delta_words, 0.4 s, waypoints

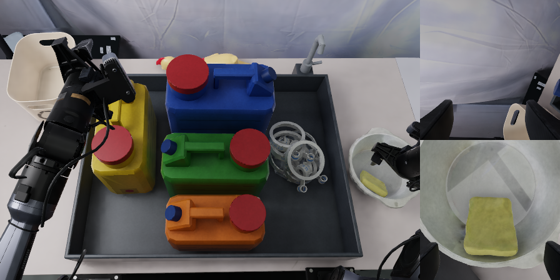R 471 768 276, 9 99 15, 80 1 -60, 90. L -210 493 395, -1 33 94, 27 91 -32, 61. Camera 920, 1 91 42, 100 -1 0

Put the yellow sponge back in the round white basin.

R left 1 up 10 tipaway 1 tipright 1 open 1 L right 0 tipaway 0 open 1
